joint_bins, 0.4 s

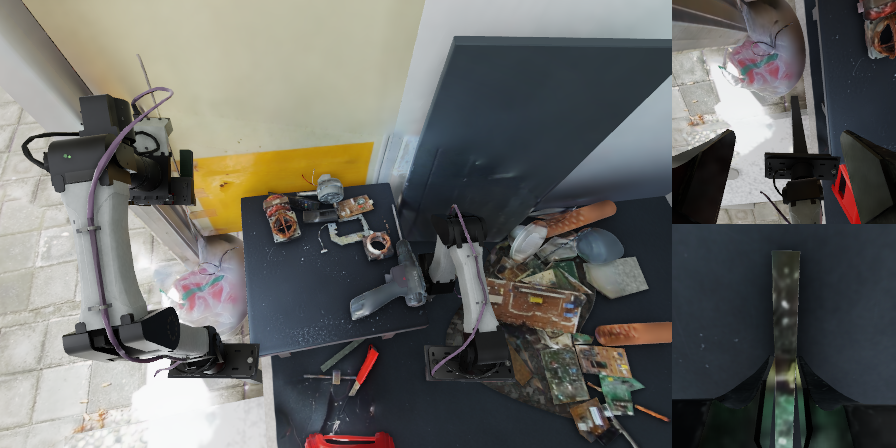R joints 7 168 52 44 18 57, 279 -304 35, 32 -28 -91, -79 -61 -9, 17. L joints 12 85 110 -88 4 9, 269 358 654, 46 2 -89, 2 -100 -1, 87. Camera -92 32 1255, 46 -1 -89, 1 -100 2

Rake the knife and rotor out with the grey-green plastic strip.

105 78 119 87 152 124 0 128 128 128 128 128 128 255
